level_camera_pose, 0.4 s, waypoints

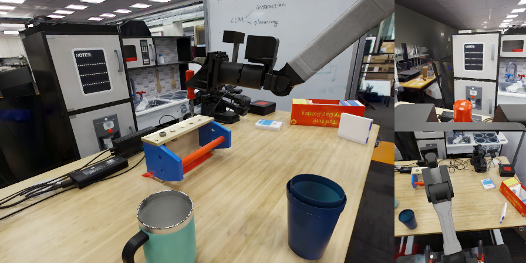R -21 94 620, -89 -13 45, 45 2 89, 21. Camera 342, -2 36 93, 100 5 0
R495524405411487545545502589021

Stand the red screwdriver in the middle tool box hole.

R489526403412486546546501589000
